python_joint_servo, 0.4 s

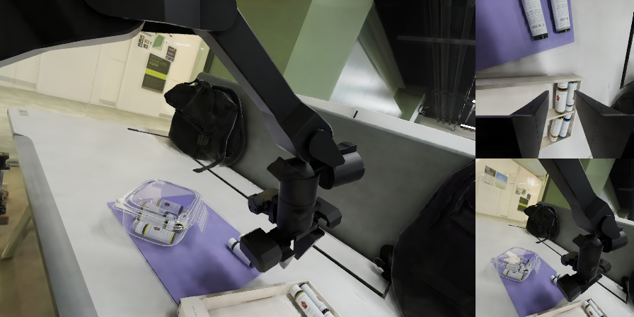R joints -22 138 112 -39 -4 -100, 528 -207 87, 42 -10 -90, 89 -18 43, 31. Camera 129 -321 318, 77 60 -23, 64 -69 34
arm.servo_j([-0.391, 2.417, 1.960, -0.674, -0.062, -1.748])
arm.gripper.move(0.031)

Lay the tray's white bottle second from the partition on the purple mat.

arm.servo_j([-0.473, 2.406, 1.898, -0.523, -0.080, -1.711])
arm.gripper.move(0.032)
